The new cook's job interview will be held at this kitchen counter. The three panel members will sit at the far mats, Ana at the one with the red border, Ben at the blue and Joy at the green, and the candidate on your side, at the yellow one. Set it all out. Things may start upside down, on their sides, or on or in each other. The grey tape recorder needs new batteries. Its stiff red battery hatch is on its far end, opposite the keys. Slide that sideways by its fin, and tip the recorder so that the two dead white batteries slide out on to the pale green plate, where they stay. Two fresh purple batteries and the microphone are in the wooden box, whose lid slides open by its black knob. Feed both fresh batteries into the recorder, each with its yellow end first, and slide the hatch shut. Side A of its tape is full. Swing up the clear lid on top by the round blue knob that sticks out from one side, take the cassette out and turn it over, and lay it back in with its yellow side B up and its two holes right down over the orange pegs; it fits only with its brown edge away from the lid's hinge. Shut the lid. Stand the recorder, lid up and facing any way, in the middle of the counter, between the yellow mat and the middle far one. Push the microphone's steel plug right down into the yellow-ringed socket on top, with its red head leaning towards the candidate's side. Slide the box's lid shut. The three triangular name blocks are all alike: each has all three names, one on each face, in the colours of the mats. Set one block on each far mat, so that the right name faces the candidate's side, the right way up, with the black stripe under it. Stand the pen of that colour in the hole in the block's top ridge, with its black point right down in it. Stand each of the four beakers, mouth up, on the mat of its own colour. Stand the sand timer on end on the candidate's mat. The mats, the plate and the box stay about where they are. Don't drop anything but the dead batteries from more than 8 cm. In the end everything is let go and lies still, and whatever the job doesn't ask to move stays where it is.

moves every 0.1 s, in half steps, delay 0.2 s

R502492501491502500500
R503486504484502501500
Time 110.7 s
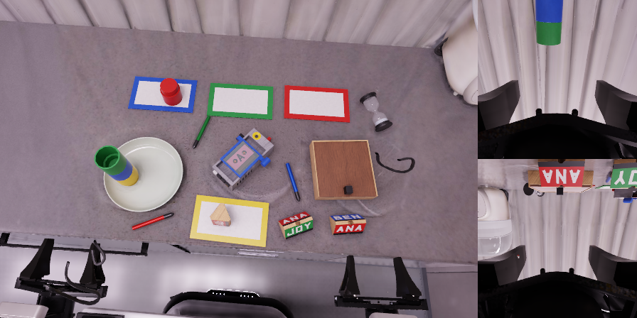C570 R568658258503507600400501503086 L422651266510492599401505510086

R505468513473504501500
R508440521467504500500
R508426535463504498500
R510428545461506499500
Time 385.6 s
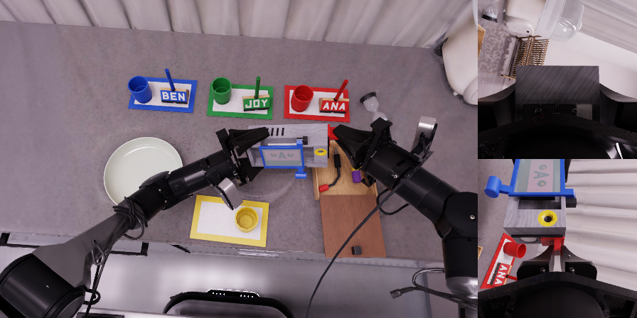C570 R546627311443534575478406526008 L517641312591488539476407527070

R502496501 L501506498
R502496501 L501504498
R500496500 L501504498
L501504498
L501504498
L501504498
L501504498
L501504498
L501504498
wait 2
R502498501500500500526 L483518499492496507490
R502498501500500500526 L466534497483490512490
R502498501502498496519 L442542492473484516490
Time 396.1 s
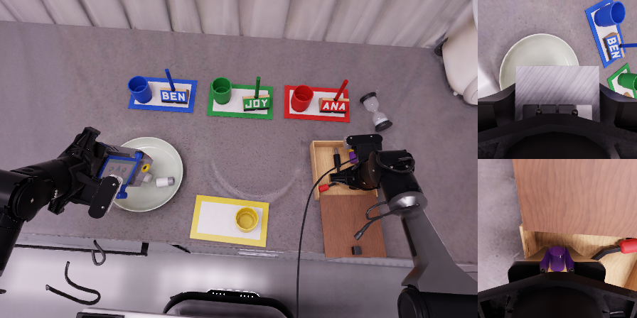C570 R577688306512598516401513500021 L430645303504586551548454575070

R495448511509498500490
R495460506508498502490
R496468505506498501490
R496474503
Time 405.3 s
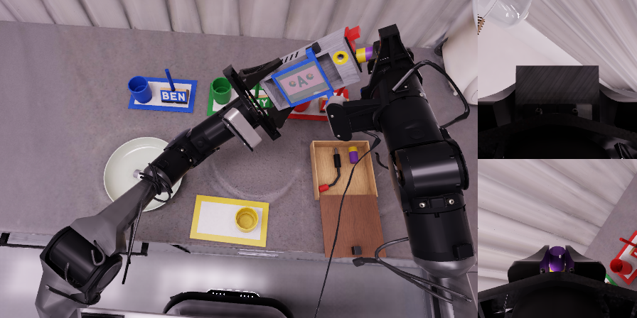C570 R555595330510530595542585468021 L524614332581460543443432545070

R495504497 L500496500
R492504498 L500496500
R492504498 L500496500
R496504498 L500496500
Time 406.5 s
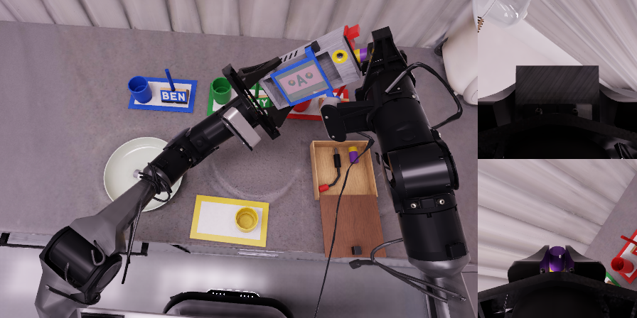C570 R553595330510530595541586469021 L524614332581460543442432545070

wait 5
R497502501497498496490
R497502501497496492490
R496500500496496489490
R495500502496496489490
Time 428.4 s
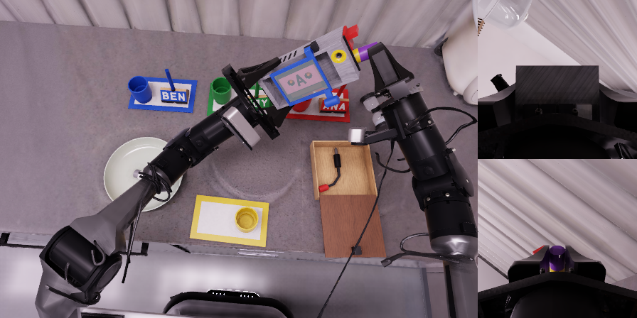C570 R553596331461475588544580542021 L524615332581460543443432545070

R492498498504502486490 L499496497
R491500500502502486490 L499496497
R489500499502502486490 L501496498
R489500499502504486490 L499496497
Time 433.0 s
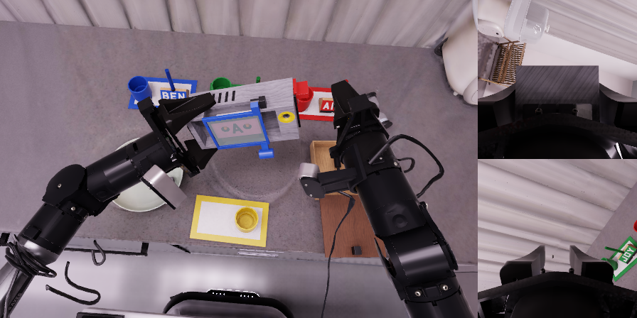C570 R536594310483518597533594488033 L494602306587487547473407524070

R463486504486488502500 L494548550485488504490
R466492515486490502500 L494546550485486504490
R469492519488490501500 L494544550485486504490
R477494525491494500500 L496540547486488502490
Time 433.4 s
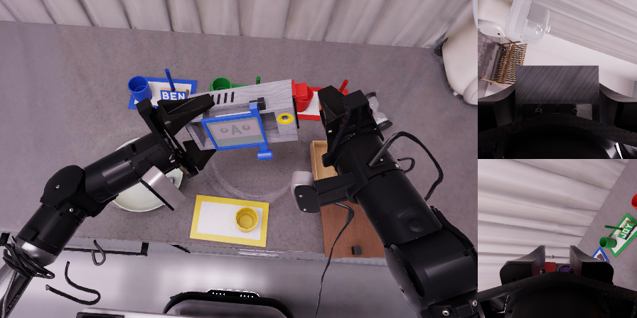C570 R529591305474529592528594479033 L494602306587488547474407524070

R486496529496496500500 L496532536488492501490
R491496533497498501500 L498516519494496499490
R497496534
R503496537503502499500 L501492494
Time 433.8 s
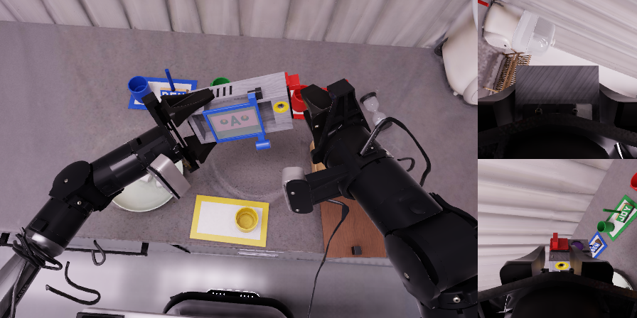C570 R524591305467536587526592472033 L493608312584493553474408528070

R508496539504504497500 L502492492
R511494538504506497500 L502494492
R511494532506506496500 L501494494
R512492526506506496500 L501494494
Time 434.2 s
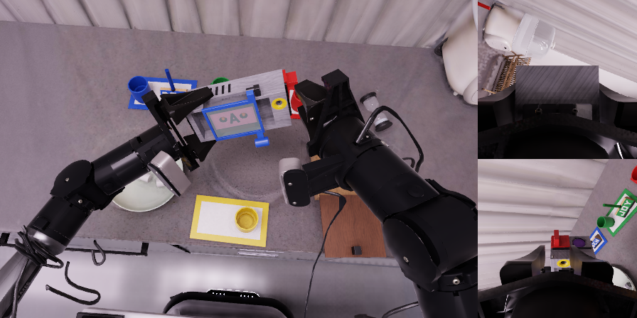C570 R522591308464538585525592469033 L493608312584493554473408529070

R513492524508506497500 L501494494
R513492524508506497500 L501494494
R513492524509506495500 L502496496
R510490520508506497500 L502498496
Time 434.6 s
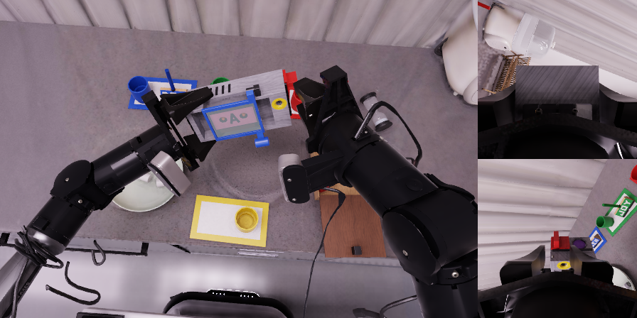C570 R522591308465539585525591468033 L493608312584492554473408529070

R508490515508504497500
R507490508505502498500
R504492502
hold
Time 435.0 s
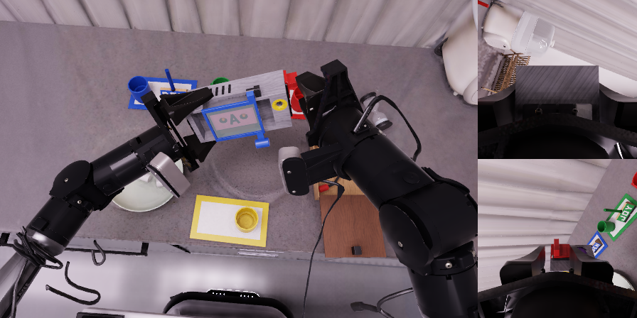C570 R523591311467538586526592470033 L493608312584492553473408529070

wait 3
R498500510502500501500
R497500521504502502500
R493504528
R490508531504500502500
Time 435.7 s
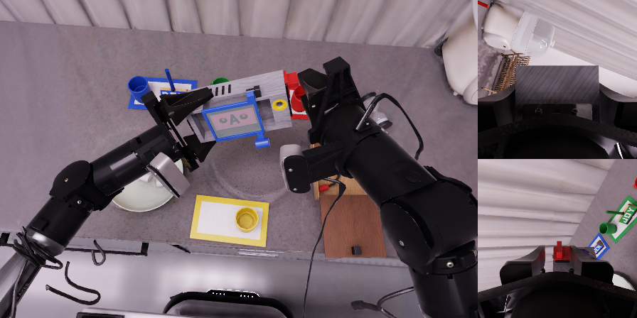C570 R523590312467536587526592471033 L493608312584492553473408528070

R489512528
R491512524499500502500
R495510515
R497504505
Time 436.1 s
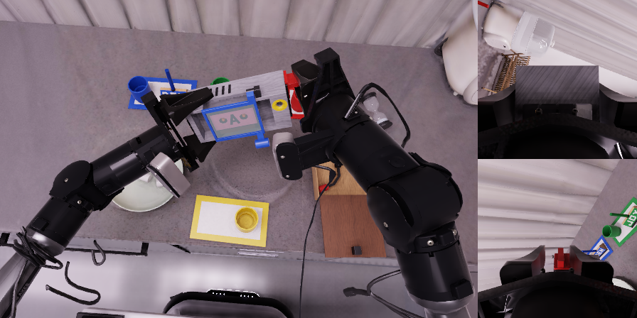C570 R522592317467535588526593472033 L493608312584492553473408529070

hold
R502494496
R502494496501500503466
R500494496501498503466
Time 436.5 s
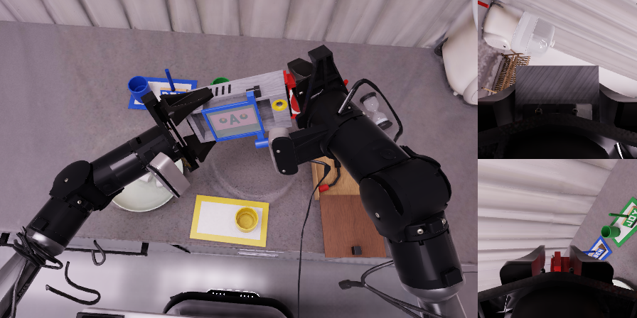C570 R521594319467536587526592471033 L493608312584492553473408529070

R500494496501498503481
R502494496502500501492
R502496496502500501492
R501496498502500501492
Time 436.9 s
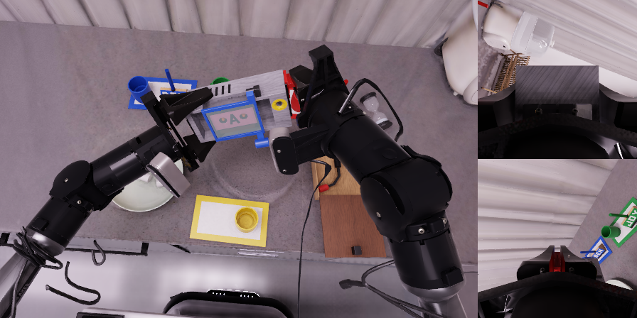C570 R521594319467536587526592472008 L493608312584492553473408529070

R502506496
R504516495
R505526494
R509534491
R506530492
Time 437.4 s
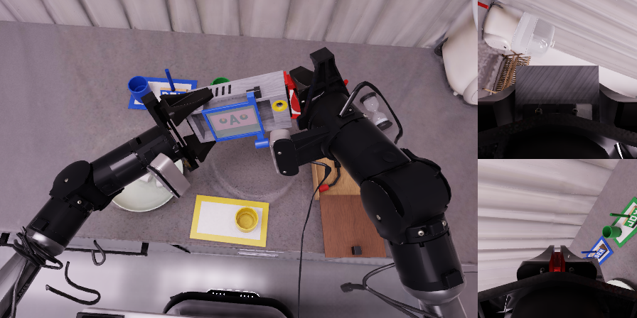C570 R521595318467535588525593473008 L493608312584492553474407527070

R505530494 L499496502
R505530494 L499496502
R505530494 L499496502
R504524495 L499496502
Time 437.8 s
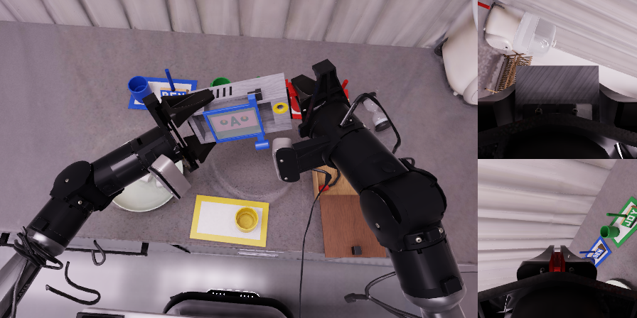C570 R523598317467534588525593473008 L493608311585493553475407527070

R504520495 L499496502
R505520494 L499496502
R505522494 L499496502
R505520494 L499496502
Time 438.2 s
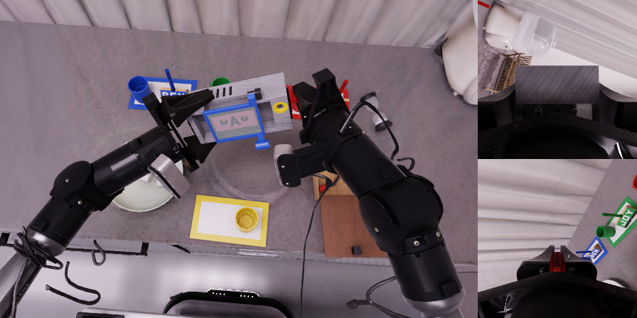C570 R523601316467535588525593473008 L493608312585493553474408528070

R503512495
R502510496 L499496502
R501510498 L497496501
R500512500 L497498501
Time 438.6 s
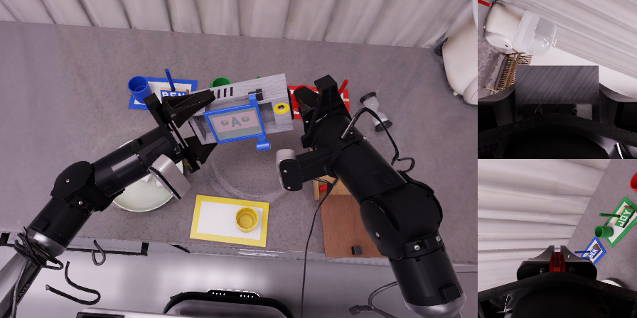C570 R524603315467534588525593473008 L493608311585493552474408528070

R500512500
R498512499
R498510499
R500510500
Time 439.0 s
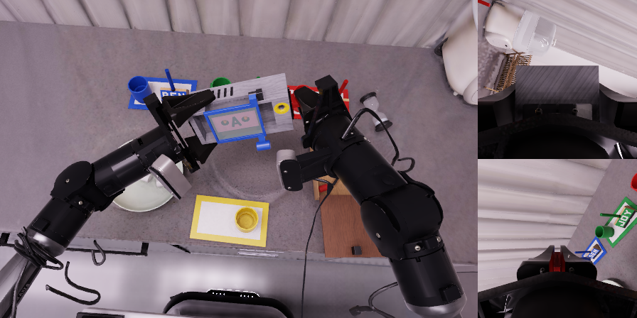C570 R524602315467534588524593473008 L493608311585493552474408528070

R500510500
R500510500
R498508499
R498508499
R500508500
R498508499
R498508499
R500506500
R498506499
R498504499
R498504499
R498504499
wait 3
R500504500498500499526 L494508504491500496490
R500504500498500499526 L487520505481500493490
R500502500497500501519 L476544513472498493490
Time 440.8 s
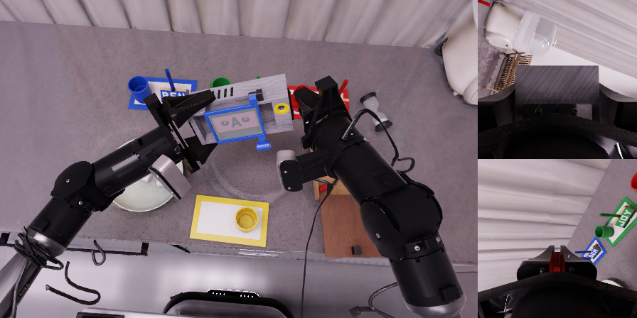C570 R524603315467534588525593473011 L493608311585493552474408530070

L468570520470494499490
R504496502 L471590528463490503490
R503492504 L476602531460488505490
R504488506504502506500 L498584514477496511490
